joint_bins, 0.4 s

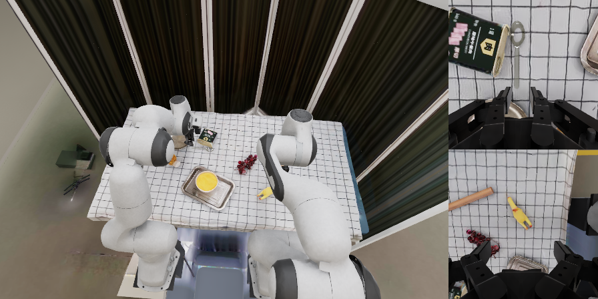R joints 0 -40 0 -153 -1 113 45, 333 -256 311, -1 -1 -100, -100 1 1, 85. L joints -1 24 -4 -120 -6 144 47, 582 179 87, 0 -10 -100, -100 3 0, 28. Camera -186 -40 1223, 54 2 -84, 7 -100 2

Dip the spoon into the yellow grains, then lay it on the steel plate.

128 128 128 128 128 128 128 255 128 136 128 131 129 132 128 83
